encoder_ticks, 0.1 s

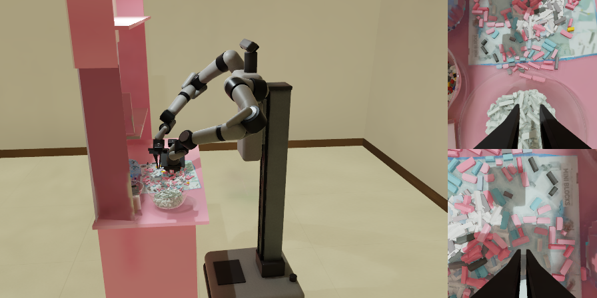R joints -51 38 -75 -93 14 29 -36, 473 -62 84, 7 37 -93, 100 -2 7, 5. L joints -12 77 -32 -129 12 13 -49, 411 148 146, 7 -59 -80, -100 0 -8, 19. Torso joints 659. Base. Camera 441 1812 850, -15 -93 -34, -99 16 0
1471,2484,1191,995,2213,2374,1637,5,1913,2927,1688,583,2181,2192,1488,19,659,0,0,2048

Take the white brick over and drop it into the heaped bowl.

1502,2531,1220,989,2232,2263,1637,0,1933,2892,1703,623,2205,2132,1487,20,659,0,0,2048
